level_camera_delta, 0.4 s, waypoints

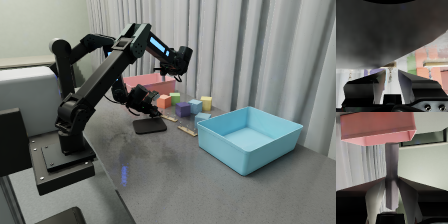R -24 235 1108, -44 24 86, -90 -10 -43, 20. L -54 450 1050, 67 54 51, -60 -2 80, 23. Camera 470, 0 39 92, 100 1 0

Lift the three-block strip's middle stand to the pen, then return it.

R500500500500501500480 L504477470500506498501
